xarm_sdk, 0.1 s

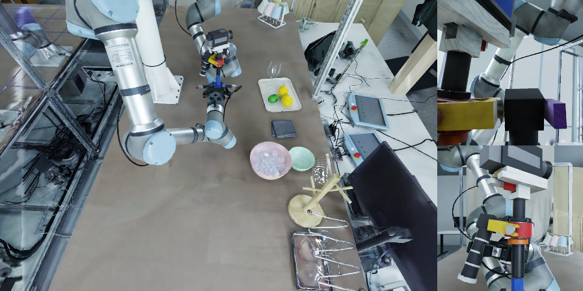R 382 -234 252, 0 100 1, 100 0 0, 36. L 311 -114 279, -41 -88 23, -89 45 11, 26. Camera 439 -1150 1009, -3 58 -82, 100 6 0
right.set_servo_cartesian([381.9, -234.1, 252.5, -35.2, -89.6, -54.6])
right.set_gripper_position(348)
left.set_servo_cartesian([310.9, -113.9, 278.8, 25.4, -74.9, 38.6])
left.set_gripper_position(257)

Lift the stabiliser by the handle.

right.set_servo_cartesian([381.5, -213.8, 252.7, -160.9, -88.3, 71.1])
right.set_gripper_position(351)
left.set_servo_cartesian([311.0, -113.4, 278.2, 25.4, -74.9, 38.6])
left.set_gripper_position(0)
